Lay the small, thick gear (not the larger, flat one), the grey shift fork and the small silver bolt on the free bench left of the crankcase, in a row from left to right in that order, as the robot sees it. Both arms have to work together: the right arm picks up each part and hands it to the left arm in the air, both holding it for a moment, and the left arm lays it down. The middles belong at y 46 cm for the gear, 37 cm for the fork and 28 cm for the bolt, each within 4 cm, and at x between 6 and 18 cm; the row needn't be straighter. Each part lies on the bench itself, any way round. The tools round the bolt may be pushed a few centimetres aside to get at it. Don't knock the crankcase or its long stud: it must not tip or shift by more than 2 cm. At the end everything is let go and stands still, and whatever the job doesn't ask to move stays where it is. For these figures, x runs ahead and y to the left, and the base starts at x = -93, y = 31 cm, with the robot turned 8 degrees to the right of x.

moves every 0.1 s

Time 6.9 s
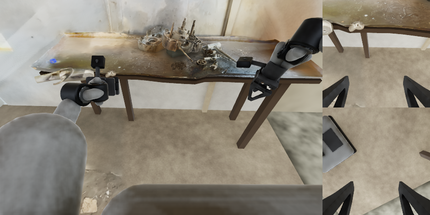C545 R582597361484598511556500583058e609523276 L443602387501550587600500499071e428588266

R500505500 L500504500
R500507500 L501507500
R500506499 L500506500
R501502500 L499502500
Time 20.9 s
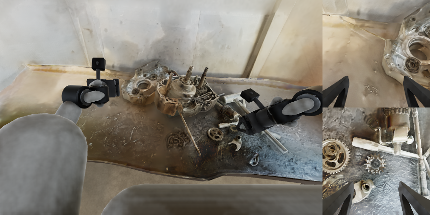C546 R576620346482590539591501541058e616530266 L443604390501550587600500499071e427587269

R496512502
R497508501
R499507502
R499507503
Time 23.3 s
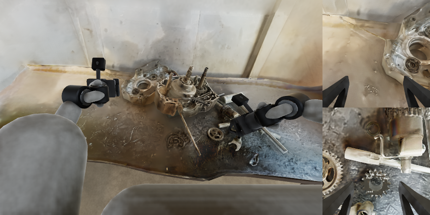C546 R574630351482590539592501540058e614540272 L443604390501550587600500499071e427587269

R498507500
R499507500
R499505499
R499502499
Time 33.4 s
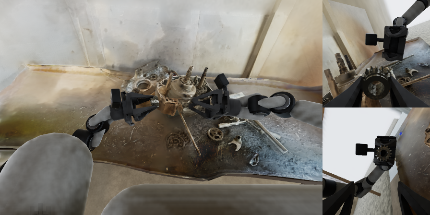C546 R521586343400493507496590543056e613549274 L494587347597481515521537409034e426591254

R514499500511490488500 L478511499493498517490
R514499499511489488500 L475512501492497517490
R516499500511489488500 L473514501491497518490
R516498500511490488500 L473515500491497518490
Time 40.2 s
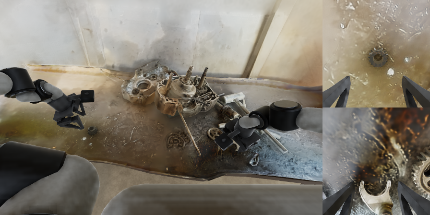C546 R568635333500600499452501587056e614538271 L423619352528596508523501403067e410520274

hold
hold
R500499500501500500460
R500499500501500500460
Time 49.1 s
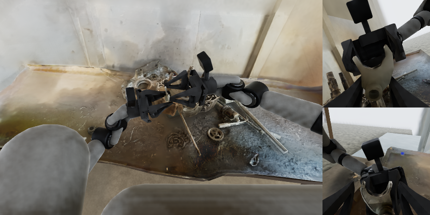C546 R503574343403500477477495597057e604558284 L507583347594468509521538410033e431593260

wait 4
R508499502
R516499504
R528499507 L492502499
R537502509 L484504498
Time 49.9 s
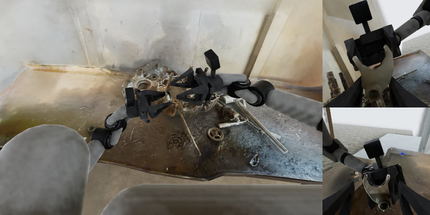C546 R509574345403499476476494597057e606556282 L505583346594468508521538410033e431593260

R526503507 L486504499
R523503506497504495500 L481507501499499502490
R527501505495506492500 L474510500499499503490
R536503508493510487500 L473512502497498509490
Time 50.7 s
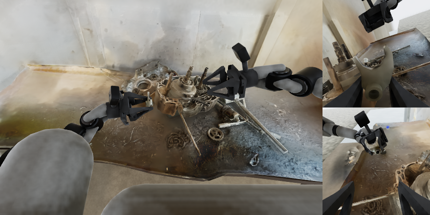C546 R534576351403523496499513599057e614538273 L491590348599495516516533407033e417580257

R536502508492511486500 L483512502493496519490
R536500509492511486500 L482513502493496519490
R535499508493511487500 L481512503493497518490
R536500508493511487500 L482512503492497518490
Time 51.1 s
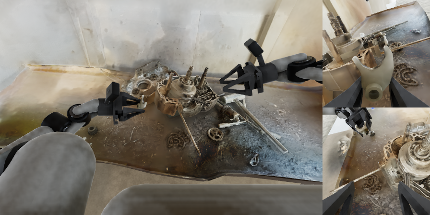C546 R548577354409541506516522596057e616528269 L483596349595523520513528405033e409567257

R537502508493512486500 L482511503493496518490
R537503509493512486500 L482508503494496517490
R538504509493512486500e501491495 L482510503493496517490
R535509509494511486500 L482511503492496518490
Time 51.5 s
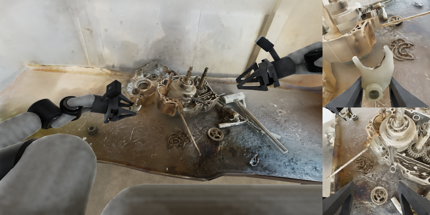C546 R562578358420559515536527589057e616523266 L475602350585548521512521403033e405553259

R532513508494511486500 L482509503493496518490
R529520505492511487500 L482506505494497517490
R527520507493511487500 L482507505494497517490
R524522507493511486500 L482508503494497518490
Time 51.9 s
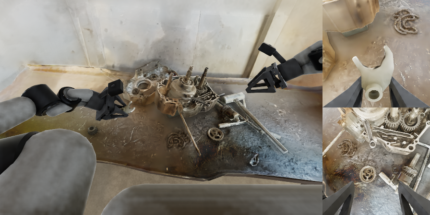C546 R574586361436574519555527579057e615523268 L467607353569570521514515402033e404546261

R522526506493511487500 L484508501493497517490
R521527506493510487500 L484507502493497517490
R521528506493510487500 L484507504494497517490
R519527507493510487500 L486505504494498516490
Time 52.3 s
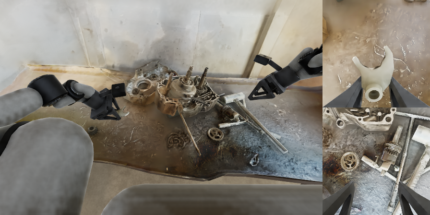C546 R583598363454587519571523567057e614528273 L458612353547587515516508402033e405548264

R517527506493511487500 L486505505494497516490
R514526506493510487500 L486504506494497516490
R511526505494509488500 L486504506494497516490
R504530506497505494500 L486504506495496516490
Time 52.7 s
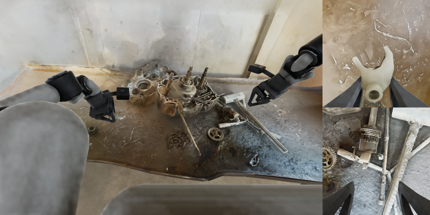C546 R589608366471594516582516554057e611534280 L452617354524597507518503402033e408551269

R499535506 L487505506495496516490
R501526501 L493500505497498510490
R498519500 L492506506498498506490
R497514504 L486515507498498507490
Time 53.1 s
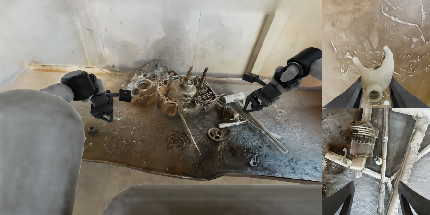C546 R588618366472595515583516553057e609539283 L448620356509600504521502402033e411553273

R498510504 L490515502498498505490
R499506501 L498513500
R503501501 L499512501
R503499501 L498514501
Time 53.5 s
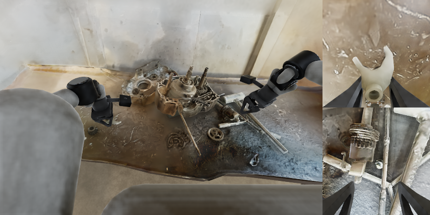C546 R587620367471595514583517554057e608541284 L446626356507600502522500403033e412556274

R503499501 L499513502
R503499501 L500509502
R502499501 L500507501e501499502
R502500500 L499507502
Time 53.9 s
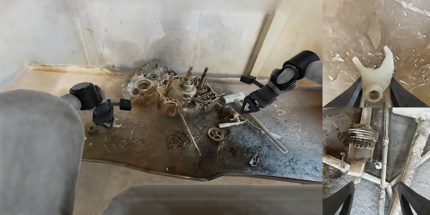C546 R587620367472595515583516554057e608541284 L445631355506600501522500403033e413558275

L500506501
L501504503
L501505503
L501503502
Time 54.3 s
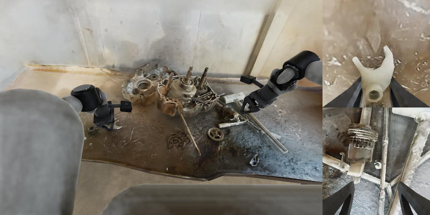C546 R587621367472595515583516554057e608541284 L446633356507600501523500403033e413558275

L500500502
L500499502
L500499502
L500499502
L500499502
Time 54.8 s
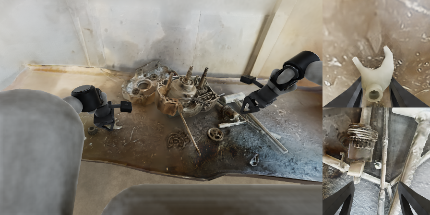C546 R587621367472595515583516554057e608541284 L446633356506600502523500403033e413559275

hold
hold
hold
hold
R499499501499501499460 L499499500500500500517
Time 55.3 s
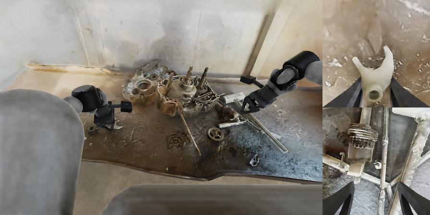C546 R587621367472595515583516553050e608541284 L446634356506600502522501402033e413559275

R499499501498502497460 L500499500500500500517
R497499501496504496463 L500499499499499500515
R495498502496505496483
R494497504496506496500 L499490500
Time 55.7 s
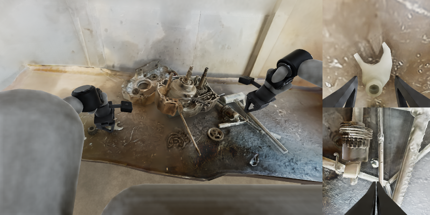C546 R588622367479597512587513547001e606543287 L446634356507600502522501402048e413558275

R494497503495507495505 L498483499
R492498503494509495505 L499472498
R490498503494509494505 L499464499
R491499502493508494505 L498467500
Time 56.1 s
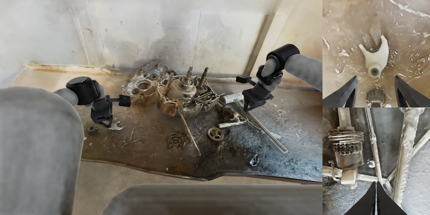C546 R587622368490599506594507535001e600546293 L445624356506600502522501402048e412554275

R490500501493508495505e479498519 L498473498
R492507502496505497505e484496513 L500485496
R492511502 L501494497
R494512501 L501497497
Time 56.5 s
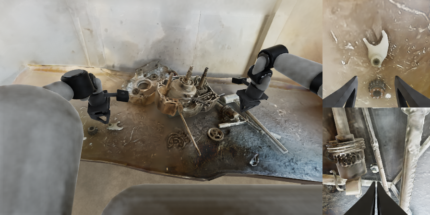C546 R585625369494600502596505528002e595546298 L444620356506600503522501402048e411550274

R497512499 L502497497
R498512498e495495503 L502497497
R496510498e495493503 L502497497
R495504499 L501497499
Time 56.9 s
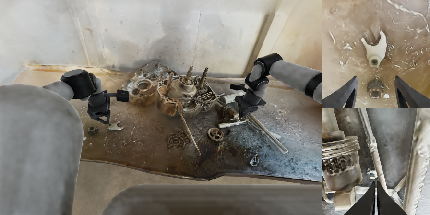C546 R586631368495600500596504528002e593547299 L445619356506600502522500403048e411550274

R495500503 L500498500
R495503501
R497503500
R497503500e496493503
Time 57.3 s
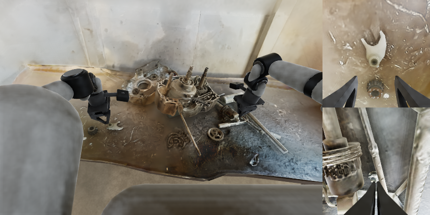C546 R585631369495600502596504529002e592547299 L445619356506600502522500403048e411550274

R497505499e495493503
R497502499
R496502497
R496503497
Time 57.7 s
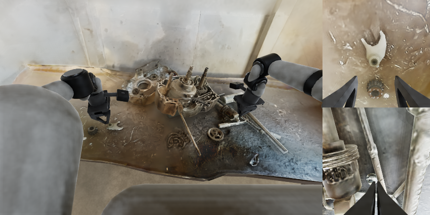C546 R585631370495600502596504529002e591545300 L445619356506600502522500403048e411550274

R496503497
R497502497
R496502497
R497502497
R497502497
R497502497
R497502497
R498501498
hold
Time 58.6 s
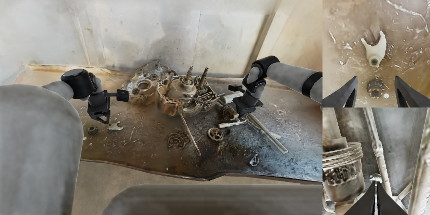C546 R584633369495600501596505529002e591546300 L445619356506600502522500403048e411550274

R501495503
R501496503
R501496502
R501497501
R501498501
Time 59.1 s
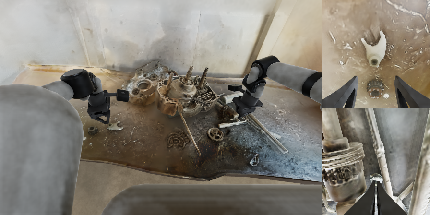C546 R584633369494600501596505529002e591546300 L445619356506600502522500403048e411550274

R501498501501500500515
R501498501501500500515
R499499500500500500508
hold
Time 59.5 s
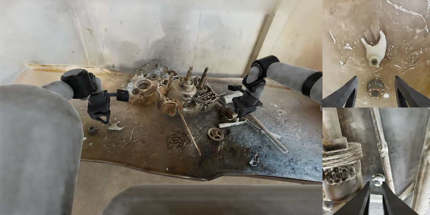C546 R583633369494600501596506529015e591546300 L445619356506600502522500403048e411550274

hold
R500499500
hold
Re498494501
Re498494501
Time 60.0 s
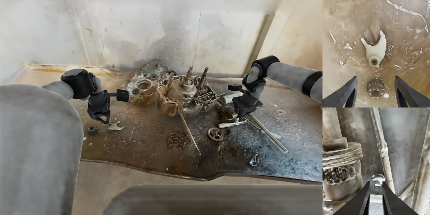C546 R583633369494600501596506529015e591545300 L445619356506600502522500403048e411550274

hold
hold
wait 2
R501499500
R502499501
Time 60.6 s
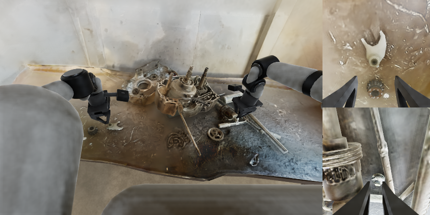C546 R583633369494600501596506529015e591545300 L445619356506600502522500403048e411550274

R502499501
hold
R502499501
R502499501
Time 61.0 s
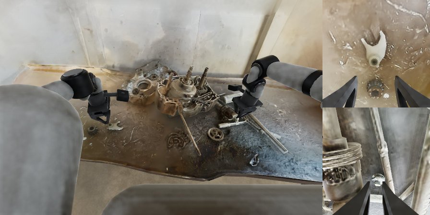C546 R583633369494600501596506529015e590544300 L445619356506600502522500403048e411550274

R502499501
hold
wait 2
R501500500
R502499500
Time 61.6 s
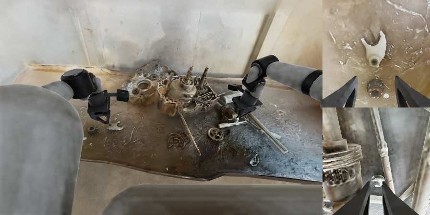C546 R583633369494600501596506529015e590544300 L445619356506600502522500403048e411550274

R502499501
R503499501
R503499500
R502500500
